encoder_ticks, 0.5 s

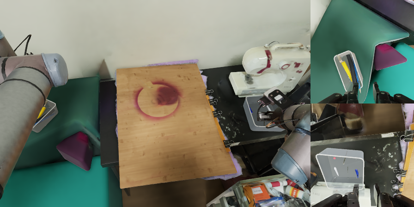R joints 39 -90 131 -161 -72 -37, 491 -466 181, 55 -18 -82, 17 98 -10, 29. L joints 89 -68 83 -112 -82 -122, 670 373 218, 11 15 -98, -83 -52 -17, 28. Camera 189 5 785, 57 -10 -82, -17 -99 1
2497,1026,3540,211,1225,1628,29,3060,1275,2998,771,1115,660,28

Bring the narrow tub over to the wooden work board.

2496,1043,3538,192,1222,1630,30,3098,1434,2930,709,1070,475,28
